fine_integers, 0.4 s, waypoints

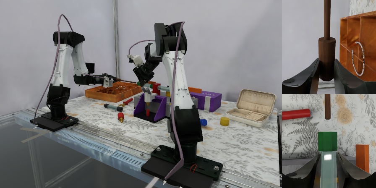R 420 114 127, 33 73 -60, 93 -13 35, 21. L 446 337 123, 81 -58 -11, -13 1 -99, 20. Camera -482 -471 350, 81 53 -26, 55 -84 -1
41989,11410,12655,-17889,-18355,-12071,2104,44586,33747,12259,-9726,17363,-16122,1979

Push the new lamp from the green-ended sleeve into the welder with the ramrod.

42345,12824,12335,-18171,-18323,-11938,0,44921,36148,12271,-9670,17181,-15834,0
